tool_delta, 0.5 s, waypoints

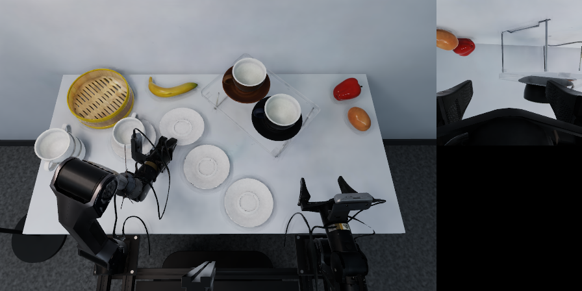R 290 737 186, -2 31 95, -100 4 -4, 99. L -153 829 346, 35 45 82, -18 89 -41, 3. Camera 881, 0 93 37, 100 0 0

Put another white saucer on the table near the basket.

R500500500500500500501 L498512506496499499497
